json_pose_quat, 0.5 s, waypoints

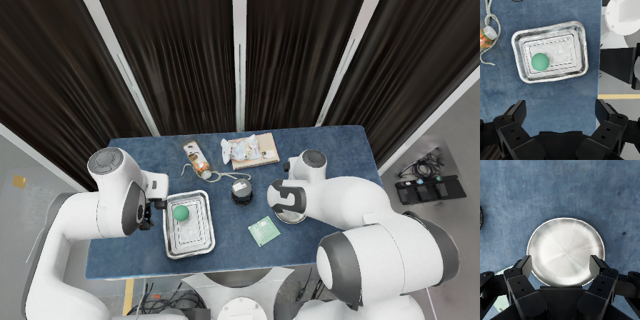R 426 -210 82, -1 6 -100, 4 -100 -6, 72. L 335 254 319, 1 0 -100, -100 1 -1, 85. Camera 50 -4 1171, 45 -1 -89, -5 -100 -1
{"right": {"position": [0.426, -0.210, 0.082], "rotation": [0.028, -0.999, -0.020, 0.004], "gripper": 0.072}, "left": {"position": [0.335, 0.254, 0.319], "rotation": [0.003, -0.705, 0.710, -0.004], "gripper": 0.085}}

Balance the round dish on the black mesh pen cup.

{"right": {"position": [0.413, -0.278, 0.044], "rotation": [0.051, -0.998, -0.023, 0.003], "gripper": 0.040}}
